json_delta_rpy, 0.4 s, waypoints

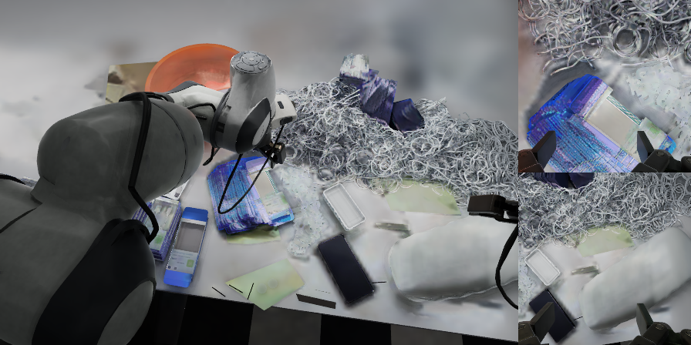R 399 -360 345, 33 -6 -94, -17 -98 0, 88. L 592 86 118, 1 -4 -100, -32 -95 4, 88. Camera 152 30 898, 46 6 -89, 12 -99 0

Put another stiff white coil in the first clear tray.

{"right": {"position": {"x": 0.0, "y": -0.1, "z": 0.0}, "rotation": {"roll": -0.1, "pitch": 0.0, "yaw": 0.0}, "grip": 0.99}, "left": {"position": {"x": 28.4, "y": -156.7, "z": -3.6}, "rotation": {"roll": 2.6, "pitch": 0.4, "yaw": -1.0}}}
